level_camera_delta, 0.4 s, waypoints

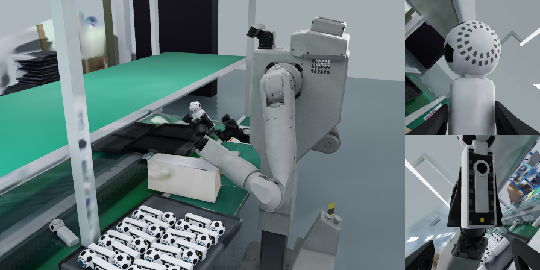R 89 623 1814, -71 -43 -56, -65 71 27, 72. L -4 559 1786, -2 -33 94, 66 -71 -24, 44. Camera 903, 0 34 94, 100 0 0

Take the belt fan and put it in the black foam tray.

R500499500499500500499 L503498500501501500456
